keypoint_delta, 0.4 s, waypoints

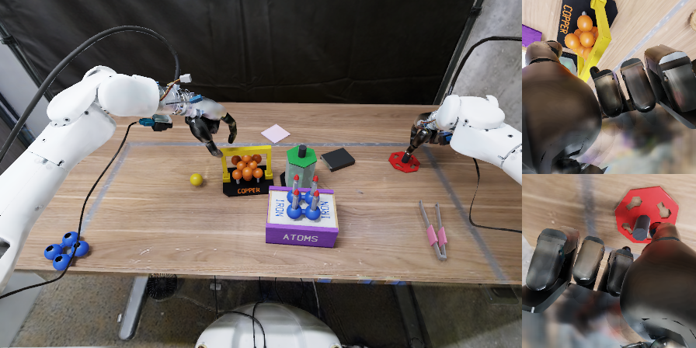R 460 570 634, -1 100 0, -55 -1 -83, 38, tips -24 -136 242, -22 -187 242, -3 -138 146, 20 -138 142, 36 -148 131. L -98 457 522, 22 97 -12, 35 4 94, 47, tips -33 139 231, -33 194 232, -6 148 137, 11 154 131, 27 162 117. Camera 631, -1 73 68, 100 1 0

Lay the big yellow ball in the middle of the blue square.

R500500500502500504497500497t500499500m500500500 L417579511446504536486509519t500501500i500500500m500500500r500500500
